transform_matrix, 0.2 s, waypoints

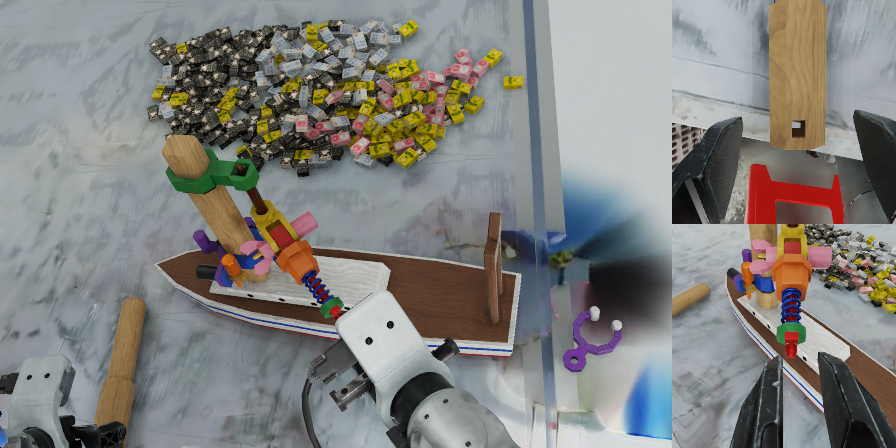R 252 -61 170, 70 62 -35, 67 -74 2, 17. L 170 250 39, 43 7 -90, 14 -99 -1, 59. Camera 0 -198 717, 53 25 -81, 14 -97 -21
right matrix: 0.248 0.670 0.699 0.252 0.245 -0.742 0.624 -0.061 0.937 0.016 -0.349 0.170; gripper: 0.017
left matrix: 0.892 0.143 0.430 0.170 0.126 -0.990 0.067 0.250 0.435 -0.006 -0.900 0.039; gripper: 0.059

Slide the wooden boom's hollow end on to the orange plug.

right matrix: 0.250 0.669 0.700 0.252 0.238 -0.743 0.625 -0.061 0.939 0.011 -0.345 0.170
left matrix: 0.894 0.132 0.428 0.176 0.116 -0.991 0.064 0.251 0.433 -0.007 -0.901 0.027; gripper: 0.060
